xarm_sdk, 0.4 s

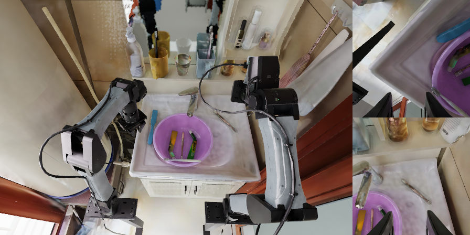R 327 -245 407, 76 -8 -65, -12 -99 -1, 31. L 279 163 180, -14 1 -99, 69 -71 -11, 32. Camera -121 -35 873, 57 3 -82, 4 -100 -1
right.set_servo_cartesian([327.1, -244.7, 407.2, -179.1, -49.8, -7.4])
right.set_gripper_position(272)
left.set_servo_cartesian([278.6, 163.3, 180.5, -173.9, 5.5, 44.8])
left.set_gripper_position(276)

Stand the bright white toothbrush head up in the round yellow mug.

right.set_servo_cartesian([276.4, -269.0, 385.0, -180.5, -44.7, -3.8])
right.set_gripper_position(280)
left.set_servo_cartesian([272.8, 133.1, 151.8, -167.8, 10.7, 55.7])
left.set_gripper_position(280)
